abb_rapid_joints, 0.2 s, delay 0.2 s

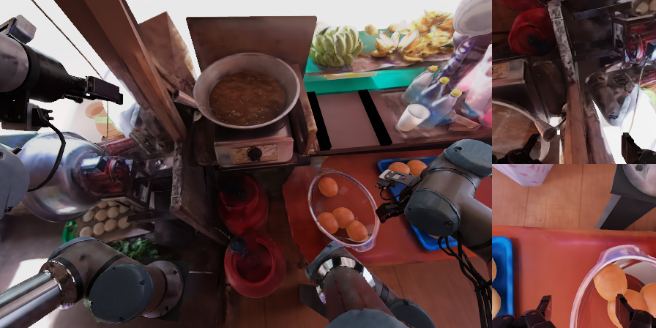R joints 50 -110 142 -118 -97 -53, 271 -397 175, -12 -5 -99, -24 97 -2, 72. L joints 73 -127 111 -103 -81 -15, 374 371 513, 49 1 -87, -1 100 1, 88. Camera 73 2 843, 45 9 -89, 11 -99 -5
T_ROB_R: MoveAbsJ [50.2,-110.3,142.1,-117.7,-97.0,-52.6], vmax, fine, tool0;
T_ROB_R: g_MoveTo 71.6;
T_ROB_L: MoveAbsJ [72.6,-126.8,111.4,-102.6,-80.8,-14.8], vmax, fine, tool0;
T_ROB_L: g_MoveTo 87.5;

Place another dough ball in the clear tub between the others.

T_ROB_R: MoveAbsJ [46.7,-102.5,139.5,-123.7,-95.5,-47.0], vmax, fine, tool0;
T_ROB_R: g_MoveTo 71.8;
T_ROB_L: g_MoveTo 87.6;
